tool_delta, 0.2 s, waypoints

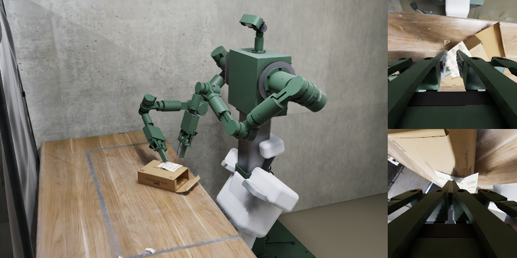R -143 805 1767, 39 47 -79, 65 47 59, 0. L -65 782 1779, -27 96 -12, 40 0 -92, 19. Camera 897, 0 34 94, 100 0 0

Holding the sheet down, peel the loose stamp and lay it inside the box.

R500500500 L509495501503500517499
